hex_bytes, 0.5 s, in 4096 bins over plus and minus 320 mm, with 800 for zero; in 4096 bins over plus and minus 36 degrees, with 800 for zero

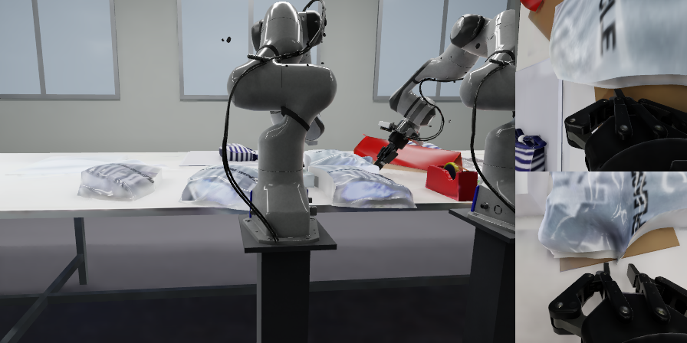R 521 291 1658, -59 81 -1, -2 0 100, 38. L 194 289 1669, 34 75 57, 6 59 -81, 0. Camera 323, 0 19 98, 100 0 0

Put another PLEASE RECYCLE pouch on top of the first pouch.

8DD58D75C88580772BDF98CC9C355959D9066E1FFF
